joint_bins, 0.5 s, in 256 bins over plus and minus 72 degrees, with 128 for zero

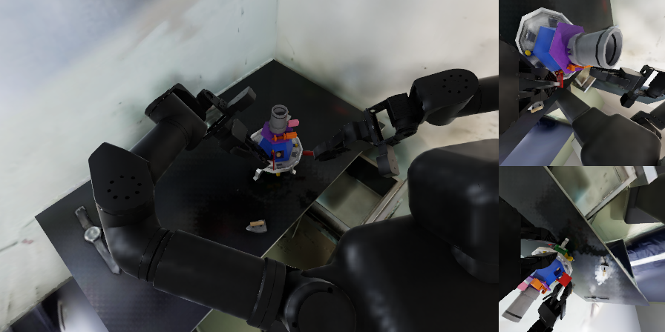R joints 59 -134 -60 -126 7 -6 32, 380 24 130, 21 59 -78, -6 80 59, 20. L joints 66 120 59 -94 61 8 -83, 384 187 136, -44 -65 -62, -90 33 29, 8. Camera -29 326 767, 54 -12 -83, -21 -98 1

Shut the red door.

128 128 128 128 128 128 128 56 113 115 126 103 135 162 153 15
